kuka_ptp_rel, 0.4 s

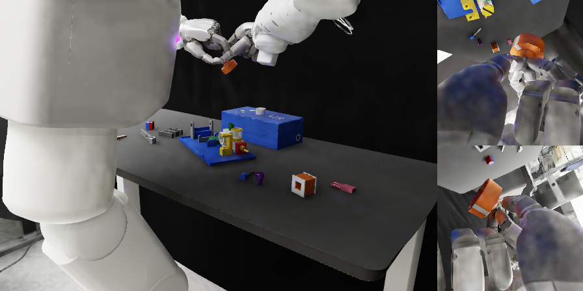R joints 83 -49 -2 98 -86 -2 13, 431 2 268, -16 67 -73, -86 -46 -23, 18, tips -39 -86 193, -36 -109 192, -19 -80 97, 0 -82 92, 20 -87 81. L joints 110 -43 -39 98 -118 -41 9, 428 2 267, 24 -58 -78, 29 -72 63, 6, tips -37 93 190, -37 105 191, -17 78 100, 1 80 93, 21 82 84. Camera -416 -699 347, 73 62 -30, 65 -76 0

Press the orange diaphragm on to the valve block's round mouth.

R: PTP_REL {A1 -0.12, A2 0.57, A3 -0.06, A4 0.13, A5 -0.08, A6 -0.19, A7 -0.69}
R: GRIP(16.9)
L: GRIP(0.0)
